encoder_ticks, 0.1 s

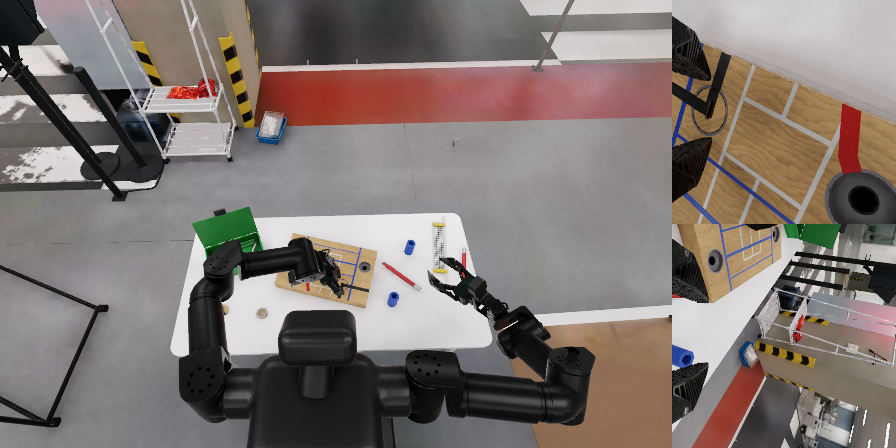R joints -67 -98 111 -100 -57 -41 15, 430 -386 227, 78 56 -26, 62 -75 25, 58. L joints -84 18 -103 -87 -113 -52 13, 441 -67 52, 6 -37 -93, 99 16 0, 55. Camera -108 -42 1327, 55 -1 -84, -2 -100 -1
1280,936,3314,907,1397,1581,2213,58,1091,2252,879,1056,764,1459,2191,55

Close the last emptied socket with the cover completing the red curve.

1280,936,3314,907,1397,1581,2213,58,1088,2253,880,1058,763,1459,2196,56
